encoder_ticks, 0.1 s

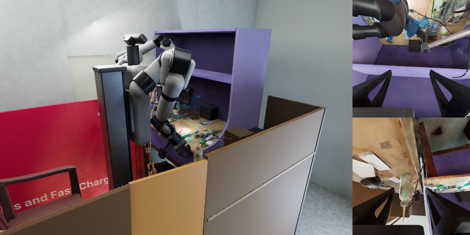R joints -39 105 -127 -132 -127 38 -38, 106 -278 76, 57 -15 -81, 27 96 1, 73. L joints -37 72 5 -142 -10 -43 -92, 403 146 421, 55 -4 -83, 0 100 -5, 89. Camera -506 -1025 613, 56 76 -34, 81 -59 0
1608,3248,606,551,606,2480,1619,73,1627,2862,2102,428,1934,1557,998,89

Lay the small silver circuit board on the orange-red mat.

1570,3349,630,468,635,2343,1665,74,1602,2901,2070,428,1918,1564,1046,89
